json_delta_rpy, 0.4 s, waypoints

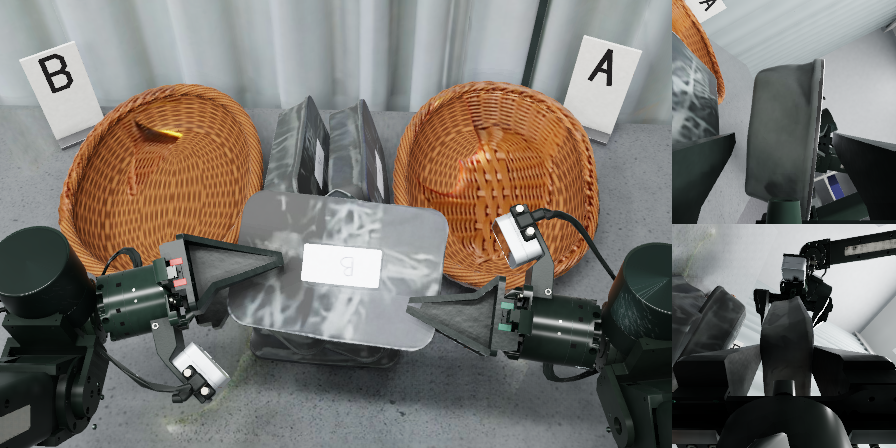R 314 -40 208, 17 99 -1, -48 9 87, 46. L 347 86 218, 27 -96 3, -43 -9 90, 84. Camera -1 1 699, 64 5 -77, 4 -100 -3

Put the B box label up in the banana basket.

{"right": {"position": {"x": -0.1, "y": 0.0, "z": 0.0}, "grip": 0.00}, "left": {"position": {"x": 4.3, "y": -5.9, "z": -1.9}, "rotation": {"roll": 0.0, "pitch": 0.0, "yaw": 0.6}, "grip": 0.51}}
